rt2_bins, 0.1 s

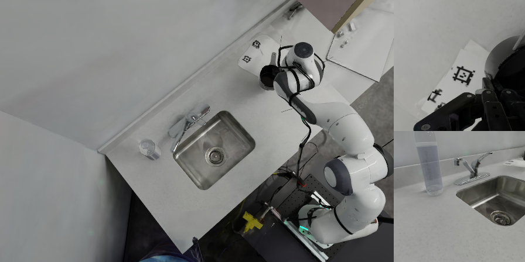R 605 -347 133, 2 -11 -99, 80 60 -5, 6. Camera 499 327 1437, 15 -14 -98, -69 -72 0

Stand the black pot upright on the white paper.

0 133 110 127 128 127 128 254
